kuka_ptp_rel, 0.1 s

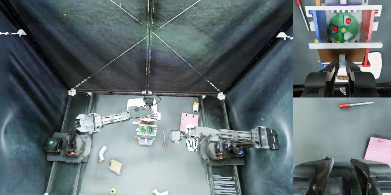R joints -8 -27 39 0 77 -7, 26 -263 171, 0 -1 -100, 100 0 0, 32. L joints 15 27 -27 10 84 -73, 157 -8 176, 18 -4 -98, 6 100 -2, 9. Camera -212 12 1254, 44 -1 -90, 2 -100 2

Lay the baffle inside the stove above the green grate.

R: GRIP(32.4)
L: PTP_REL {A1 -0.02, A2 0.20, A3 -0.16, A4 0.00, A5 -0.02, A6 -0.02}
L: GRIP(0.0)
